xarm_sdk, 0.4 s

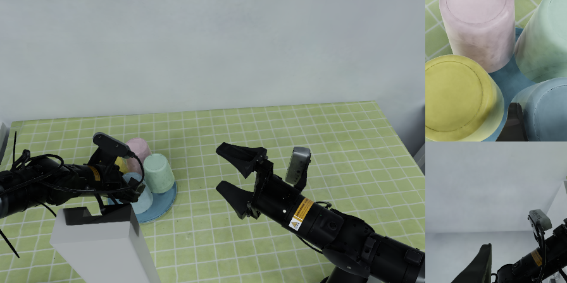R 177 -108 291, 67 74 -2, -3 -1 -100, 99. L 275 93 138, 47 -37 -80, -61 -80 1, 58. Camera -130 -55 727, 65 -7 -76, -10 -100 0
right.set_servo_cartesian([176.8, -108.2, 290.9, -91.4, 1.0, -42.2])
right.set_gripper_position(838)
left.set_servo_cartesian([274.6, 92.7, 137.7, 179.1, -36.7, -36.7])
left.set_gripper_position(491)

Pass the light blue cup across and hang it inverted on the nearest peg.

right.set_servo_cartesian([176.8, -108.3, 291.0, -91.4, 1.0, -42.2])
right.set_gripper_position(847)
left.set_servo_cartesian([274.6, 92.8, 137.7, 178.9, -36.7, -36.5])
left.set_gripper_position(403)
